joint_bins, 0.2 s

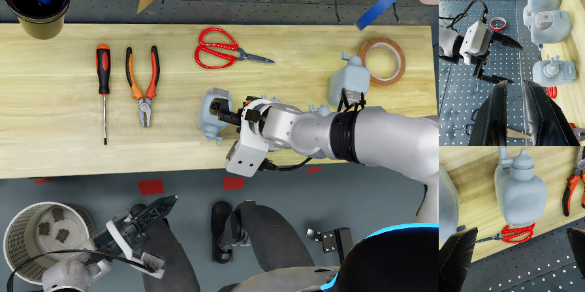R joints -115 -16 126 4 15 13 23, 279 39 136, 25 21 -94, 20 94 27, 79. L joints 13 51 -17 15 91 -33 70, 131 147 143, 59 -80 0, 0 0 -100, 14. Camera 148 202 876, 10 -18 -98, 0 -98 18

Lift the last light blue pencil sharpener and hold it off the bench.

129 129 128 130 128 128 128 251 128 128 128 128 128 128 128 47
